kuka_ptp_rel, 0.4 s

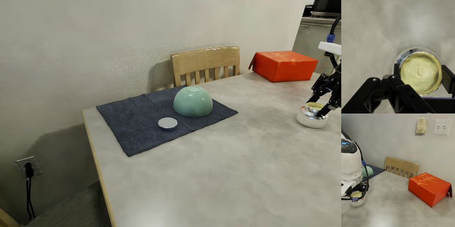R joints 0 21 -8 -135 63 151 53, 513 -29 58, 22 37 -90, 86 -50 0, 59. Camera 261 637 356, 76 -41 -51, -48 -88 -1

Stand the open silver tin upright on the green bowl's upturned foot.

PTP_REL {A1 1.71, A2 -5.18, A3 -1.38, A4 -1.02, A5 -6.66, A6 -1.66, A7 7.51}
GRIP(18.3)
